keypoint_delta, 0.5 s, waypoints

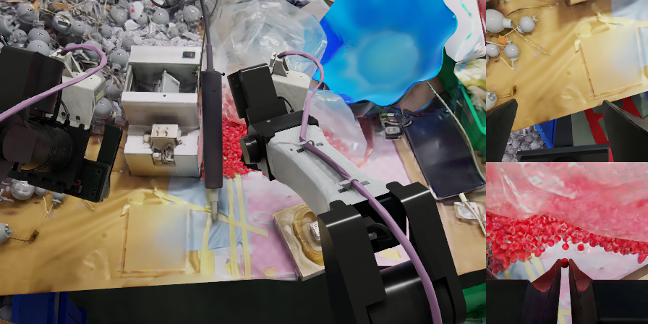R 41 746 449, 9 81 58, 97 6 -25, 8. L -236 657 358, 13 89 44, 96 0 -29, 87. Camera 813, 0 86 51, 100 0 0

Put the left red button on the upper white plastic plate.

R571478419495498501487497508 L500500500504500499496500501
